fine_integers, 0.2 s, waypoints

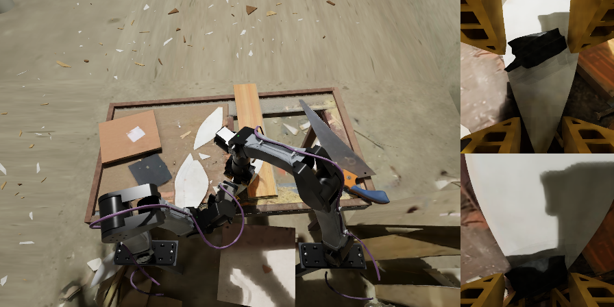R 250 1 46, -9 6 -99, -44 -90 -2, 41. L 198 27 17, 73 -40 -55, -48 -88 1, 25. Camera -133 11 922, 49 2 -87, 2 -100 -1
25031,79,4607,-30175,6948,1602,4099,19789,2731,1704,25003,-6304,13367,2528

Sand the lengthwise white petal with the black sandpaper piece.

24700,-300,3255,-30325,6796,1749,3802,19502,3132,1052,25225,-6714,13112,1904
